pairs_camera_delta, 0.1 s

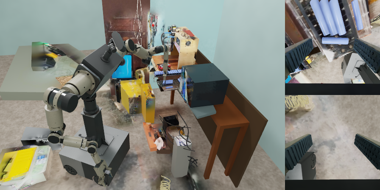R -244 620 1497, 27 86 44, -38 51 -77, 76. L 220 -166 2047, 2 82 57, -20 57 -80, 74. Base. Head 52 58. Camera 1127, 0 -82 -57

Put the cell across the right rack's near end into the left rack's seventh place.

R: position x=+0 y=+0 z=+0 | L: position x=-8 y=+7 z=+4 rotation rx=+0.0 ry=+0.5 rz=+1.7 grip=+2 | base forward=+0 left=+0 turn_left=+0.0
